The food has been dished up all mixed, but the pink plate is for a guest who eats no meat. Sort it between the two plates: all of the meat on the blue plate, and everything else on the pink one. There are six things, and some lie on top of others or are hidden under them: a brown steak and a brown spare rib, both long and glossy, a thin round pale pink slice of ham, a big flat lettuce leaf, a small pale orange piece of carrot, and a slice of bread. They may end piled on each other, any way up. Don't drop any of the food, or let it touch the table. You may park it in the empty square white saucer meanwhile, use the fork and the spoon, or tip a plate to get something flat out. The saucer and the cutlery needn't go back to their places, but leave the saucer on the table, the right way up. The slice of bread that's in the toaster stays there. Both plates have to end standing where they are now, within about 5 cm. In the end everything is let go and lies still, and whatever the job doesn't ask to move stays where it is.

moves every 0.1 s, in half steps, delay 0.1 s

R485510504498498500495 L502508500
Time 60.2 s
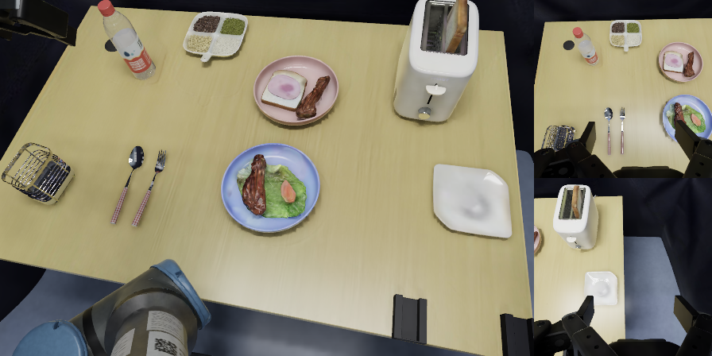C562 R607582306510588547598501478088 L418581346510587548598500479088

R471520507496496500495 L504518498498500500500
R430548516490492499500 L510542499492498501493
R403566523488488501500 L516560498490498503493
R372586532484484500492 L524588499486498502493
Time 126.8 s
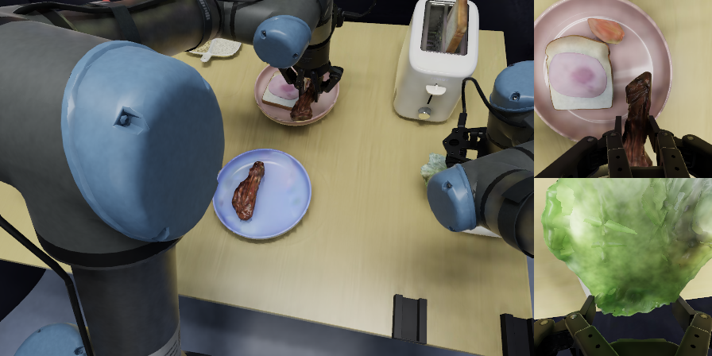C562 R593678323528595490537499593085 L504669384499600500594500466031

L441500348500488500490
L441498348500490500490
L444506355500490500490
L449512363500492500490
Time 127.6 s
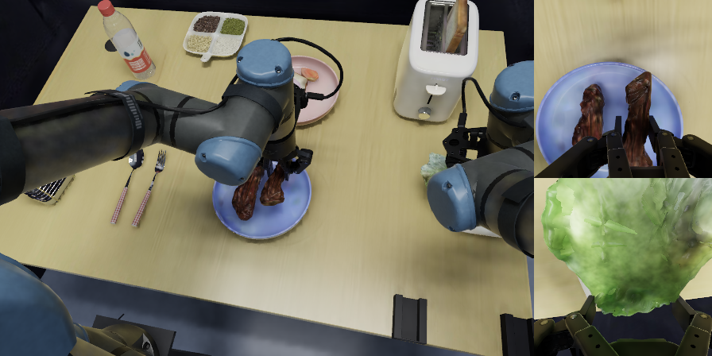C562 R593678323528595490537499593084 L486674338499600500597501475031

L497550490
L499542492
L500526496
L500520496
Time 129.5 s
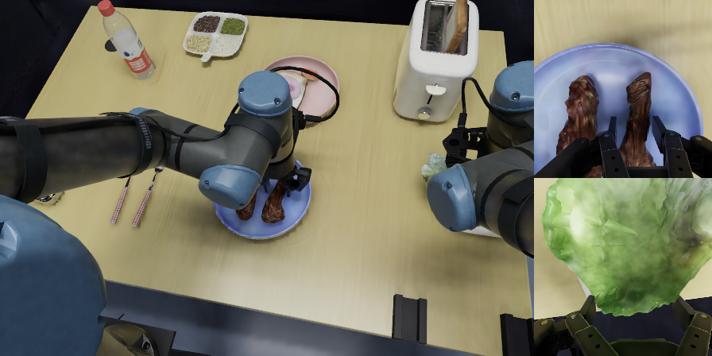C562 R593678323528595490537499593084 L486682336499600499597501475042

L503438527
L507454579502498500511
L509476618502496500511
L509494654500494500523
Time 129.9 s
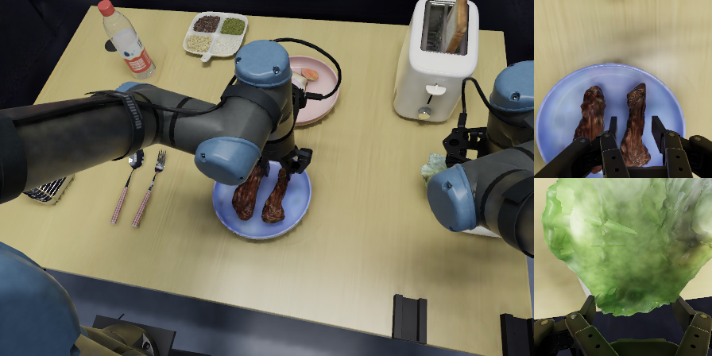C562 R593678323528595490537499593084 L487673344500600500597500476046

L509496654498496500514
L509498654498496500524
L511500654500496500514
L509500648500496500523
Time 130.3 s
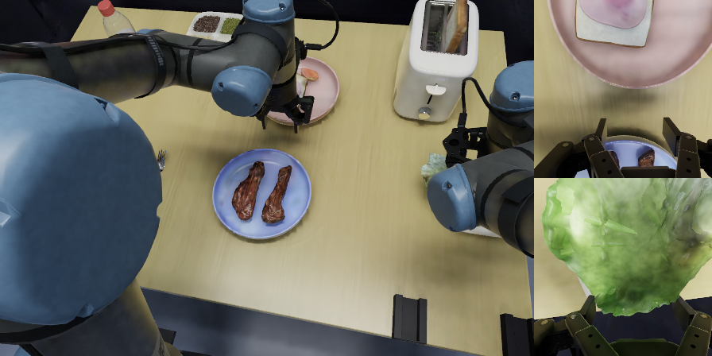C562 R593678323528595490537499593084 L489673372500600500598500478070

L510502646500496500512
L508510624500498500511
L506518607
L504518571
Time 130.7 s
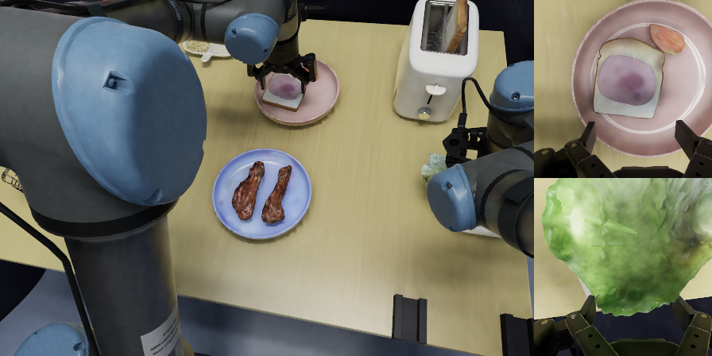C562 R593678323528595490537499593084 L491673396500600500598500480088

L500514550
L500508522
L499504510
hold
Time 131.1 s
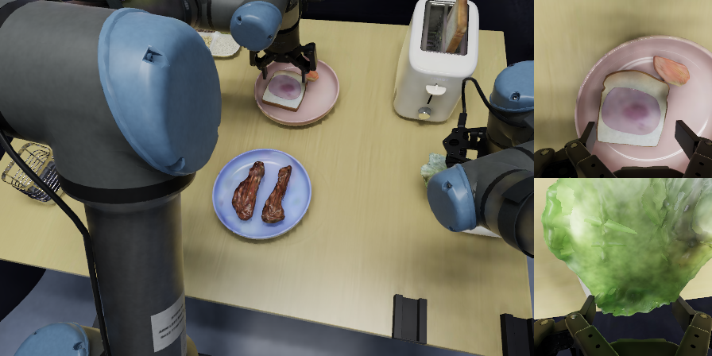C562 R593678323528595490537499593084 L491676405500600500598500480088

hold
L496520500500500504500
L496540500501500508500
L498548500501500508500
L500540498501500506500
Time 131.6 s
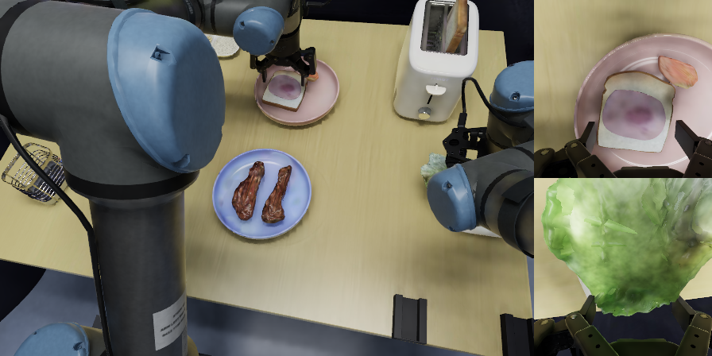C562 R593678323528595490537499593084 L491680405497600500598503480088

L500528498
L500522498
L500514498
L500510498
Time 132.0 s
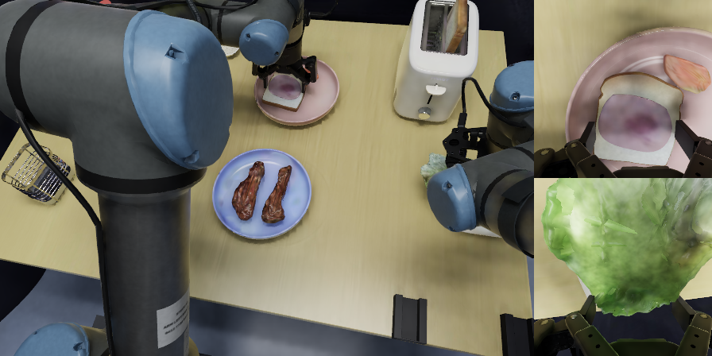C562 R593678323528595490537499593084 L491685405495600501598505480088

L500506498
hold
L500500500500500500485
L500500500500500500485
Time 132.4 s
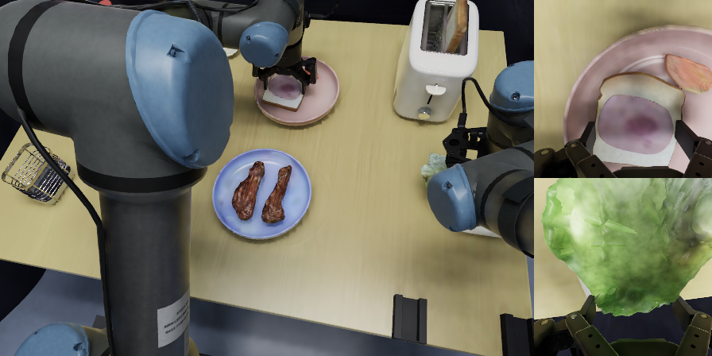C562 R593678323528595490537499593084 L491685405495600501598505480088

L500498500500500500485
L500498500500500500492
L500496500500500500492
L500494500500500500492
L500484500
L500476500
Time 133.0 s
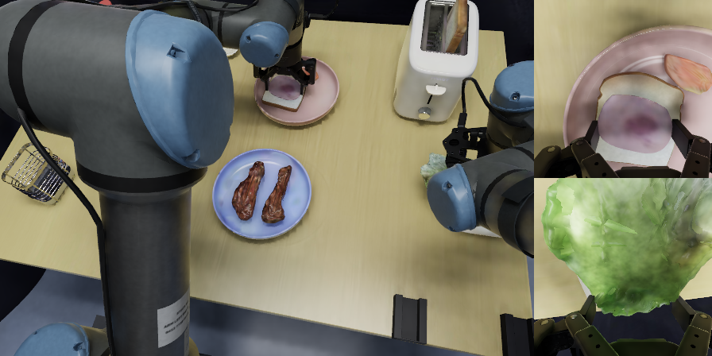C562 R593678323528595490537499593084 L491685404495600500598505480081

L500458500
L500448502
L502446502
L502456502
